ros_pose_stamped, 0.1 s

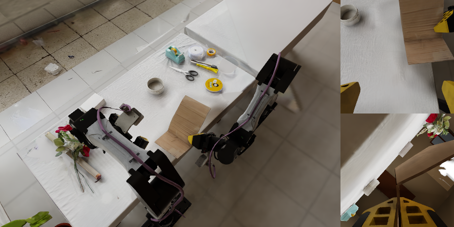R 122 31 73, 91 33 -26, -4 69 72, 2. L 243 203 202, -1 -70 -71, -100 1 1, 94. Camera -111 393 915, 37 -39 -84, -72 -69 0
right_pose: {position: {x: 0.1224, y: 0.0310, z: 0.0726}, orientation: {x: 0.194, y: 0.770, z: 0.339, w: 0.505}}
right_gripper: {position: 0.0017}
left_pose: {position: {x: 0.2433, y: 0.2032, z: 0.2020}, orientation: {x: 0.653, y: -0.655, z: 0.264, w: 0.274}}
left_gripper: {position: 0.0944}

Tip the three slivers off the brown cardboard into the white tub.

right_pose: {position: {x: 0.1539, y: 0.0075, z: 0.1066}, orientation: {x: 0.273, y: 0.713, z: 0.435, w: 0.477}}
right_gripper: {position: 0.0000}
left_pose: {position: {x: 0.2432, y: 0.2031, z: 0.2021}, orientation: {x: 0.653, y: -0.655, z: 0.264, w: 0.274}}
